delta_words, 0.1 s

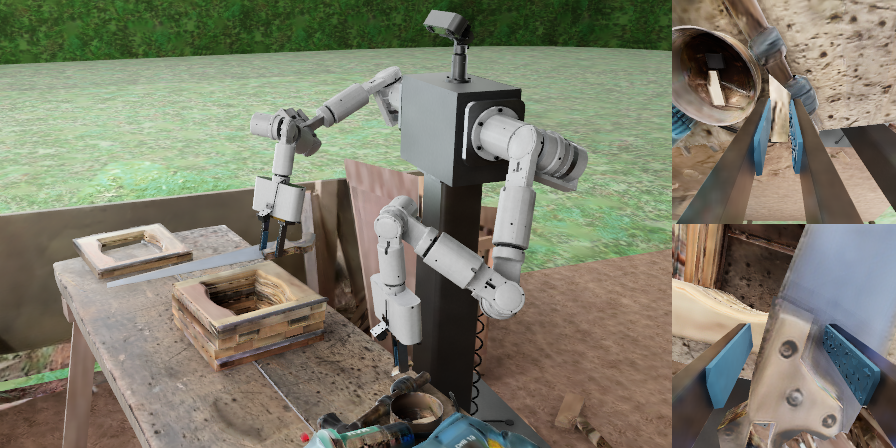R -170 726 1795, -15 97 -17, -71 1 70, 55. L 138 813 1364, 11 99 4, -35 0 94, 14. Camera 913, 0 34 94, 100 0 0

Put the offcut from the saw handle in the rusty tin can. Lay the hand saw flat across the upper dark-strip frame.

R right 23 up 2 near 46 ccw 1 close 41 L right 29 down 3 near 51 tipaway 0 close 14
